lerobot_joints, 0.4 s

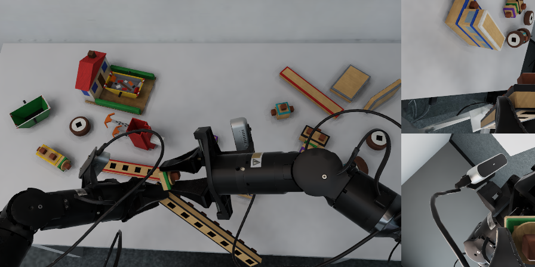R joints 49 76 -65 63 37 59, 170 69 322, 9 92 -37, -67 -22 -71, 30. L joints -12 51 -33 -54 55 -9, 168 114 208, 28 -74 -62, 20 -58 79, 31. Camera 1 -6 849, 41 6 -91, 1 -100 -6
{"right_j1.pos": 49.1, "right_j2.pos": 76.4, "right_j3.pos": -64.6, "right_j4.pos": 62.5, "right_j5.pos": 37.0, "right_j6.pos": 59.1, "right_grip.pos": 30, "left_j1.pos": -12.5, "left_j2.pos": 51.4, "left_j3.pos": -32.8, "left_j4.pos": -53.5, "left_j5.pos": 54.7, "left_j6.pos": -8.7, "left_grip.pos": 31}

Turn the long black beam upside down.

{"right_j1.pos": 49.1, "right_j2.pos": 76.4, "right_j3.pos": -64.6, "right_j4.pos": 62.5, "right_j5.pos": 37.0, "right_j6.pos": 59.1, "right_grip.pos": 0, "left_j1.pos": -9.6, "left_j2.pos": 60.9, "left_j3.pos": -30.1, "left_j4.pos": -57.6, "left_j5.pos": 55.3, "left_j6.pos": -18.2, "left_grip.pos": 0}
